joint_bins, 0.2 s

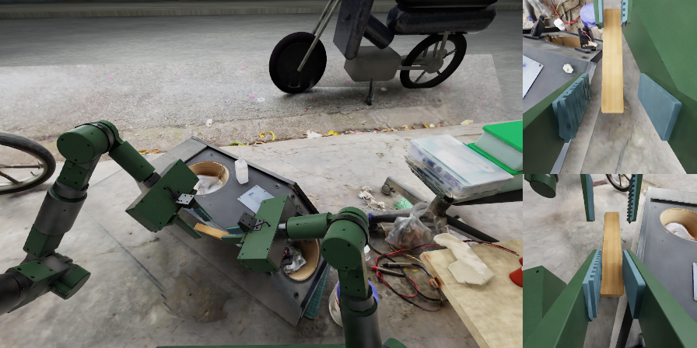R joints 116 -109 -115 -117 -151 -100 157, 432 68 460, 27 78 -56, 94 -33 0, 19. L joints -128 -78 125 -120 -74 111 32, 459 144 461, -19 -55 -82, -94 33 0, 45. Torso joints 184. Base. Camera 140 -3 933, 73 -1 -69, -1 -100 0

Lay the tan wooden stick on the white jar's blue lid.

123 136 137 112 138 117 126 29 126 135 125 129 121 126 131 137 128 128 128 128
